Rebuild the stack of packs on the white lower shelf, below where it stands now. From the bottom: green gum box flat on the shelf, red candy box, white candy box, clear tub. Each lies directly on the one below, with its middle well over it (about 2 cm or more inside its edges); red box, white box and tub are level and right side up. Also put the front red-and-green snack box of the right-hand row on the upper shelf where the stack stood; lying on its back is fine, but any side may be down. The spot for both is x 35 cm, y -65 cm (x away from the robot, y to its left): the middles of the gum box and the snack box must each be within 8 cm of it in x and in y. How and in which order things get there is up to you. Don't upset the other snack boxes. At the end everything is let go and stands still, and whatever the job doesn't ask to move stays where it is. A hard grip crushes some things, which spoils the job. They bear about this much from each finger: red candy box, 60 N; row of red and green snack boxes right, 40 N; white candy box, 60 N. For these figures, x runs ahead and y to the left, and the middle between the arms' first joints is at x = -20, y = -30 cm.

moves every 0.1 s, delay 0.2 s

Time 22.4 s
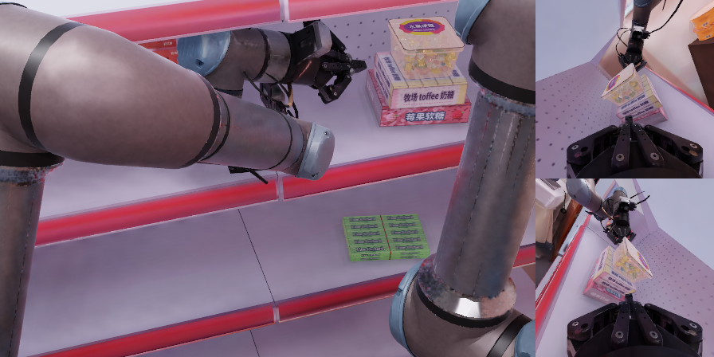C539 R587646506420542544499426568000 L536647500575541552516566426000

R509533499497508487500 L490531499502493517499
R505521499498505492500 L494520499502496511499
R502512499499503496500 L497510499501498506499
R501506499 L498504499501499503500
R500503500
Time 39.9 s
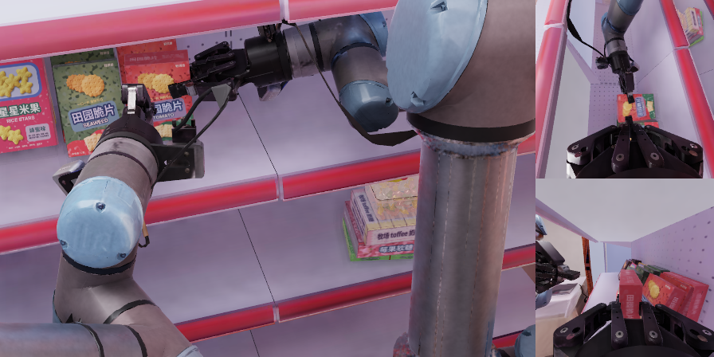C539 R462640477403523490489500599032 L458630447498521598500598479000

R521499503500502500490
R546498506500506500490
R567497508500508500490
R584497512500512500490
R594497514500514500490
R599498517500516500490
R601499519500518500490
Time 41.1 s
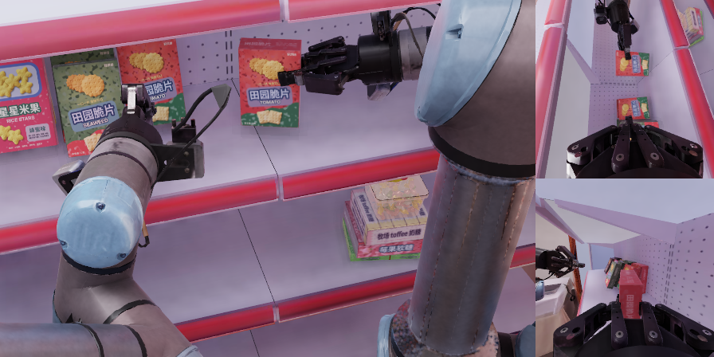C539 R507639486404522514515500599032 L458630447498521598500598479000

R602501524500521500490
R601501524500521500490
R600501523500520500490
R588503520500517500490
R577505518500513500490
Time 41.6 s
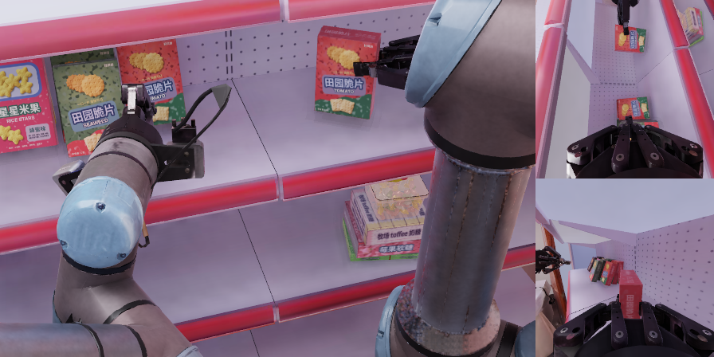C539 R537640494409522535536500593032 L458630447498521598500598479000

R559508514500508500490
R544510511500505500490
R529509508
R517506505
R509504503
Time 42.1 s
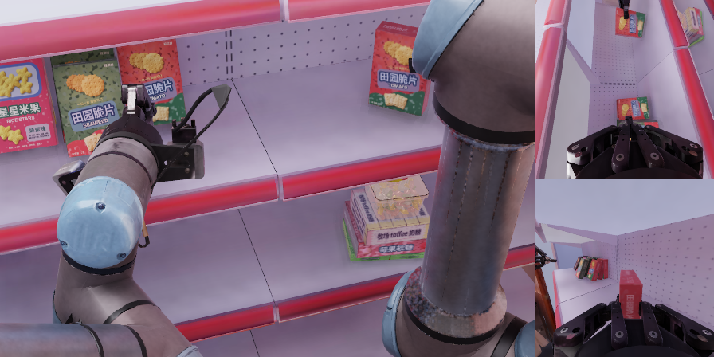C539 R559641499414522546547500588032 L458630447498521598500598479000

R505502502
R502501501
hold
hold
R501500500500500500529
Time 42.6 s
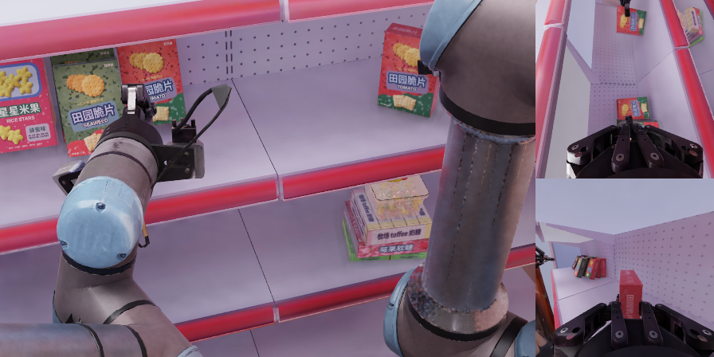C539 R562643500415522547548500588032 L458630447498521598500598479000

R501500499500500500529
R502500499500500500529
R502500498500500500529
R509499495500500500519
R515499491
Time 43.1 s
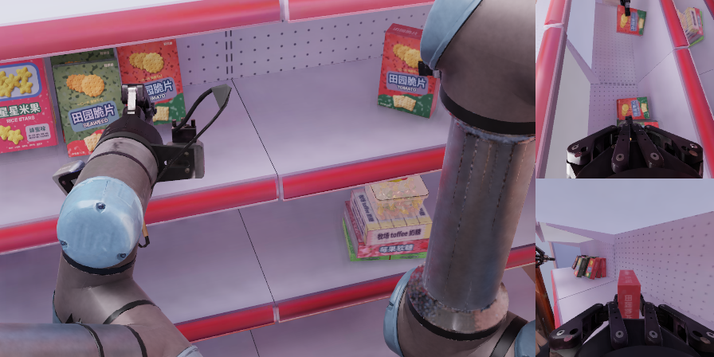C539 R562643500415522547548500588048 L458630447498521598500598479000

R529498483
R541497477
R543496476
R540496477
R529497483
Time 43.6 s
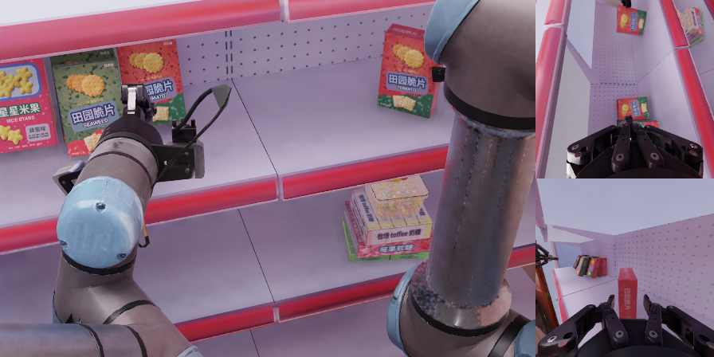C539 R569643496415522547548500588060 L458630447498521598500598479000

R518498489
R510499494
R504499497
R502499499
hold
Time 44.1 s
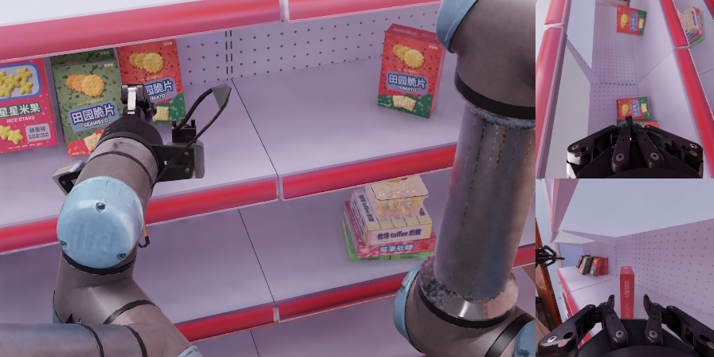C539 R577642492414522547548500588060 L458630447498521598500598479000

hold
hold
hold
hold
hold
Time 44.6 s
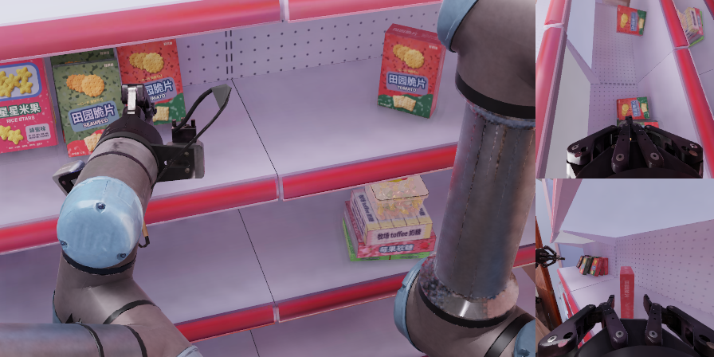C539 R577642491414522547548500588060 L458630447498521598500598479000

hold
hold
hold
hold
hold
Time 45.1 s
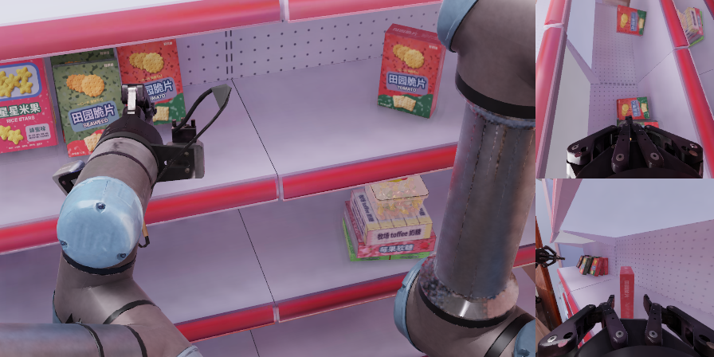C539 R578642491415522547548500588060 L458630447498521598500598479000

hold
hold
hold
hold
hold
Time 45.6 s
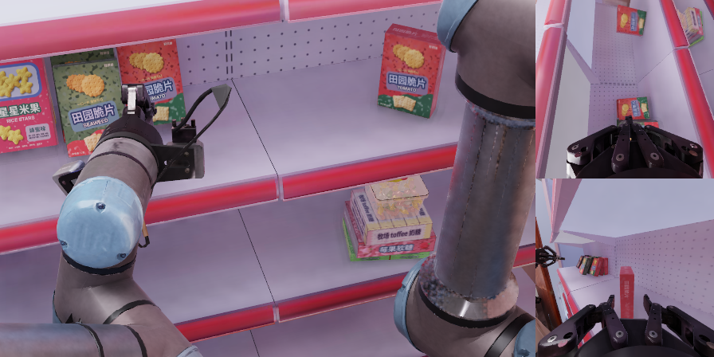C539 R577642491415522547548500588060 L458630447498521598500598479000

done
